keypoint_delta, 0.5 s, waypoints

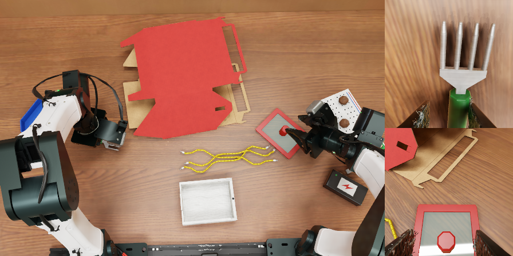R 276 817 297, -60 55 58, 71 3 71, 46. L -271 885 290, -1 100 1, -21 1 -98, 33. Camera 910, 0 94 33, 100 0 0

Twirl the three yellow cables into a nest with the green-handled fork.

R500500500496500496503501503 L502511494500499490503501499
